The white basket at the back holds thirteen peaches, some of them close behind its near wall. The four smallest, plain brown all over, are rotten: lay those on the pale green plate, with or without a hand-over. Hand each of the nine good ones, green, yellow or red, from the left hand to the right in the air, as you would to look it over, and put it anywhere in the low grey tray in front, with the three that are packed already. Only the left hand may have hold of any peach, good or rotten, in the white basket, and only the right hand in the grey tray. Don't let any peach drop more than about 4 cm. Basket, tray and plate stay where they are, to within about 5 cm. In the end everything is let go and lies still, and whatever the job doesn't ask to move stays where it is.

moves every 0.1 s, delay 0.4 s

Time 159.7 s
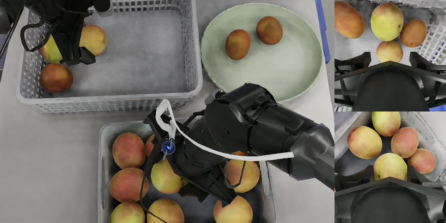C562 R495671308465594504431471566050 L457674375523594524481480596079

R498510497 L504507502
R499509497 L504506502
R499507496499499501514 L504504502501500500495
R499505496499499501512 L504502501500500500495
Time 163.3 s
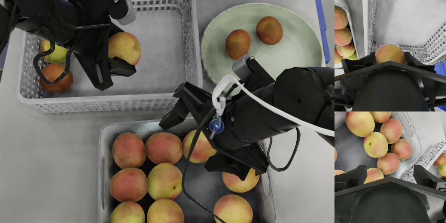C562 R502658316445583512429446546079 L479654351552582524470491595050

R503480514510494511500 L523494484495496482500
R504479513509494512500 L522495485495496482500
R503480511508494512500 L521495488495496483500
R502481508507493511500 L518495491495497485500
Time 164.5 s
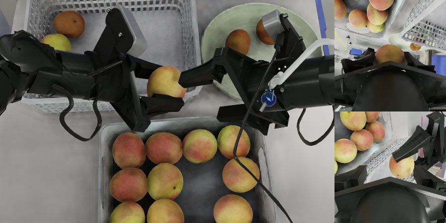C562 R507646327424561521441421516079 L496649334579557522463516592050

R496491501499497507500 L508498497496500492500
R495492500498498506500 L507498499497501494500
R495492499498498505500 L506498499497501496500
R495493499498498505500 L506498499497501496500
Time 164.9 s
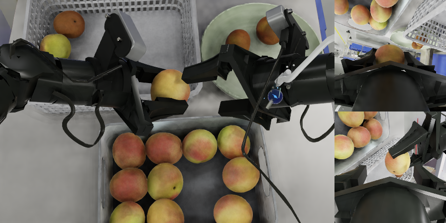C562 R507644328422558522443419511079 L498649333582553523462519591050

R495493499498498505500 L505498499497501496500
R496493499498498505500 L505499499497501497500
R496494499498499504500 L504501499497501498500
R498496499499499503500 L503501499
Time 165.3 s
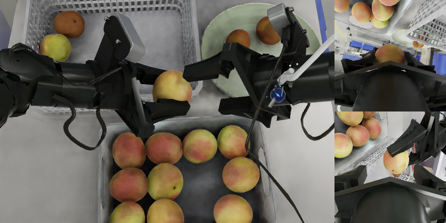C562 R508644329420557521444418509079 L499649332583550523462521590050

R499498499 L502499499
L501498499
L501498499
hold
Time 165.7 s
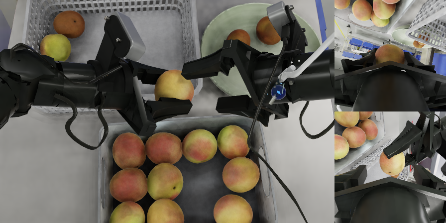C562 R507642329418554520447416510079 L499649332584549523462523590050

hold
R494504501
R488507503
R483510504
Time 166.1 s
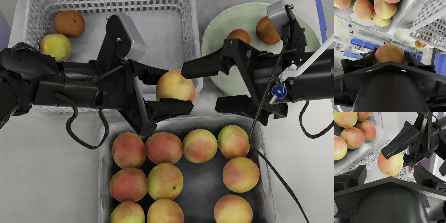C562 R506642329417553519448415510079 L500649332585548522463524590050

R482510506500501499500
R484508506
R487505505
R491503504
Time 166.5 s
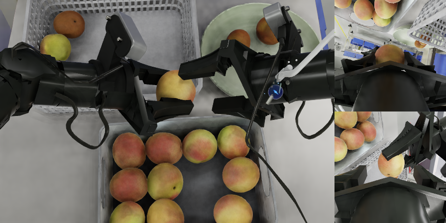C562 R505644329417553518448415510079 L500649332585548522463524590050

R492502504501502500495
R492502504501501500495
R492502504
R492502503
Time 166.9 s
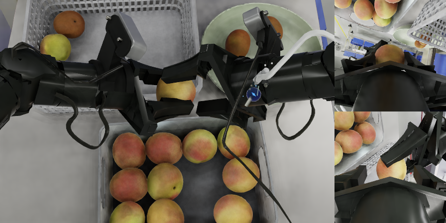C562 R500647330417554517447416511079 L500649332585548522463524590050

R494501502502501499495
R495500502502501499495
R497498502502501499491
R498498502502501500491
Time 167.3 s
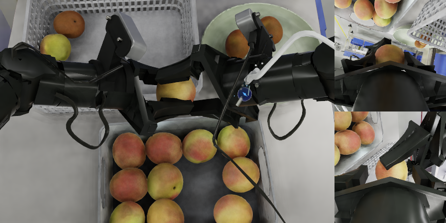C562 R497648331417554517448416512075 L500649332585548522463524590050

R499497501502501500491
R499497501502501500491
R500498500502500499491
R500499500502500499491
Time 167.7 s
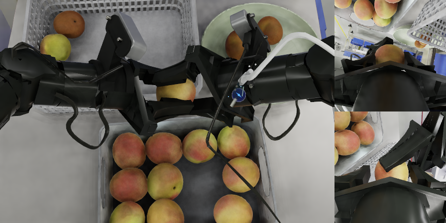C562 R496649331418554517447416512065 L500649332585548522463524590050

R500499500501500499491
R500499500501500499491
R501499500501500499491
R501499501501501499491
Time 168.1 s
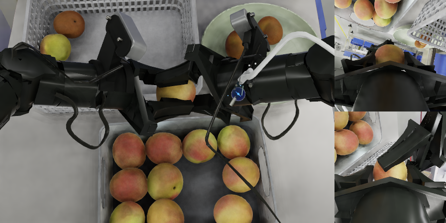C562 R496649331417553518448415512054 L500649332585548522463524590050

R501499501501501499495
R501499501501500500495
R500499500501500500495
R500499500501500500506
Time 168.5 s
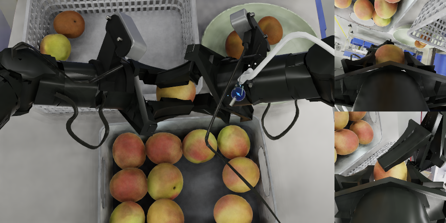C562 R496649331417553518448415512051 L500649332585548522463524590050

L500500500500500500525
L499500500500500500525
R505497496501498499500 L494497498500500500514
R510496492501496497500 L489495497
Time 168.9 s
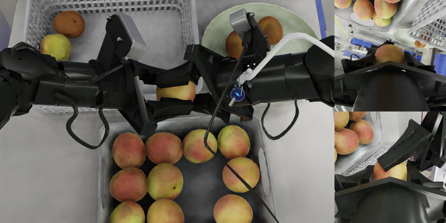C562 R496649331418554519447416511051 L500649332585548522463524590050

R512499488503491492500 L476491495
R511502484504488489500 L465490494
R508504484505486487500 L459496503499498504500
R506505485506486486500 L458503513498497507500
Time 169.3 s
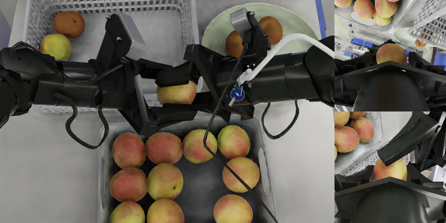C562 R496649332419555520446416509051 L500647331585548522464524590074

R503503489503490490500 L470507514498497507500
R503504490503490491500 L475512522499496508506
R503505489504490490500 L478518530498495510506
R503504492504492491500 L481519529498495509500
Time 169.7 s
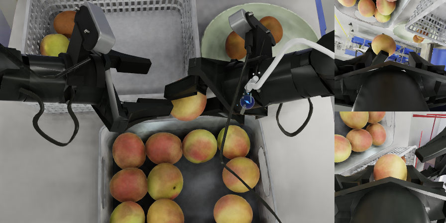C562 R500650328424564513436424496051 L490642331585548523463523590074

R503505491504491490500 L479521532498493509500
R503505490505489489500 L477521536498492510500
R503504493504491491500 L480518532499493509500
R504505493505491490500 L477519535499492510500
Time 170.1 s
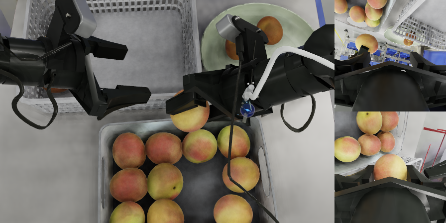C562 R501652324430571508429432484051 L483643337580554525459519589080

R505506492506490489500 L475520539500491511500
R504506494505492490500 L478517535500492510500
R504506494506491489500 L476517537501491510500
R505506493506490488500 L474517540501491511500
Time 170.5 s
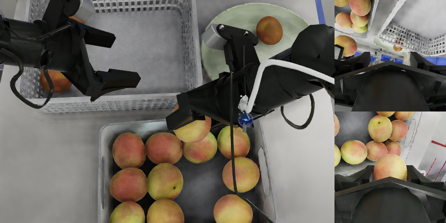C562 R502653321437578504425440472051 L479646344575561527455518587080

R505505495505492490500 L476515535502492510500
R505506494506491489500 L474515536502491512500
R506507494507489487500 L472515539502490514500
R505506496506492490500 L476511532502491511500
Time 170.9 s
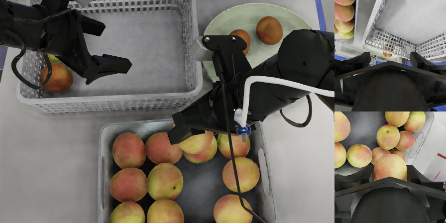C562 R503655317447585501423452459051 L473651354567569529449514585080

R506506495507491489500 L476511531503490512500
R507508495508489487500 L475511534503490514500
R508509493509487485500 L473511539504488518500
R508509494509487485500 L475510538505488519500
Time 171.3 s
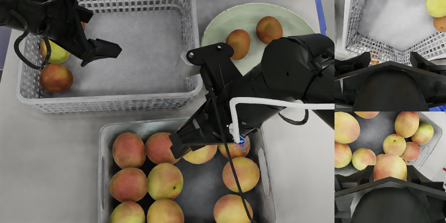C562 R504657314457590500423463447051 L467656364556576532442508581080

R508507497508490487500 L478506533505490517500
R508507499508492488500 L480503530506491516500
R508506500507493489500 L481500527506492515500
R508506500507494490500 L483497525507492514500
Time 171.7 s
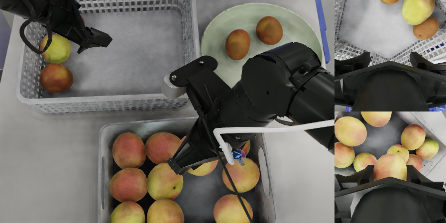C562 R505659310468595501428477435051 L461661373542584534435501576080

R508506501506495491500 L484495523508493512500
R508506502505496492500 L485493521508494511500
R508506503504498493500 L486491518508496508500
R508506503504498493500 L486490518508496508500
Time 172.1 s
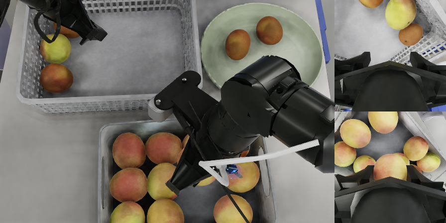C562 R506660307478597504435488425051 L457665379526590535430493571080

R509507503504498493500 L486490519509496509500
R509507503504497492500 L486490520509496510500
R509507503504497492500 L486489519509496510500
R508506504504498493500 L487488517509497508500
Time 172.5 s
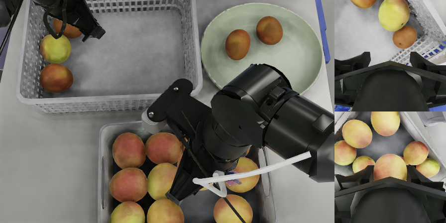C562 R506660306481598506438493422051 L456667381518592535428488569080

R508505505503500495500 L488486515509498506500
R508505506503501495500 L489485514509499505500
R508505507503501496500 L489485514509499505500
R508505507503501496500 L489486513509499505500
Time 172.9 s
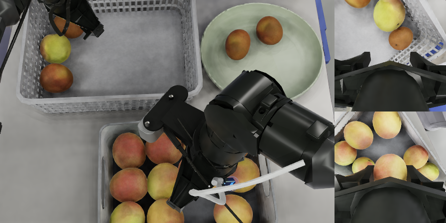C562 R506661305485599507441497419051 L455668383512593535427484567080

R508505507503501496500 L489486512509499505500
R506504506502501497500 L491487511508499504500
R503502504 L494489509507499502500
R501502503 L497492506505499500500
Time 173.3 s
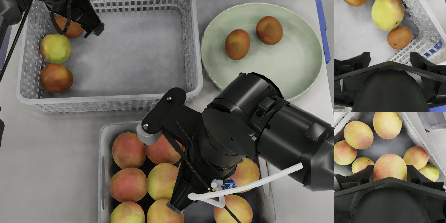C562 R506661305486599508442498418051 L454668384511593535427483567080

R500502502 L499496503
R500502502 L499499502
R500502502
hold
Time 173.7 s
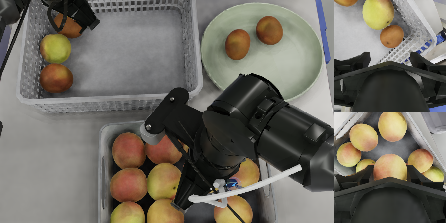C562 R508662306489599510442502419051 L452666386507591541428477565080

hold
hold
hold
hold
